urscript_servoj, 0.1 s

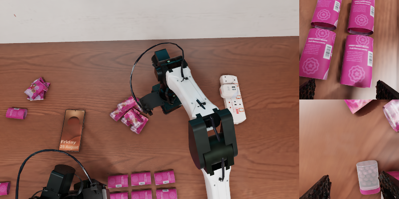R joints 18 130 109 -71 -5 -100, 410 -112 77, -6 6 -100, 89 45 -2, 54. L joints -23 46 8 -26 37 50, 111 101 46, 10 -68 -73, -99 -16 1, 60. Camera 53 -43 920, 42 -2 -91, -3 -100 0
servoj([0.3120, 2.2686, 1.9031, -1.2364, -0.0841, -1.7410]) # right
rq_move(110) # right
servoj([-0.4060, 0.8010, 0.1432, -0.4601, 0.6465, 0.8734]) # left
rq_move(95) # left

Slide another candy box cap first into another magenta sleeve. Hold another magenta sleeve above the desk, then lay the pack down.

servoj([0.3252, 2.3404, 2.0241, -1.2403, 0.0699, -1.8137]) # right
rq_move(107) # right
servoj([-0.0859, 0.6549, 0.1483, -0.5208, 0.5934, 0.7258]) # left
rq_move(93) # left
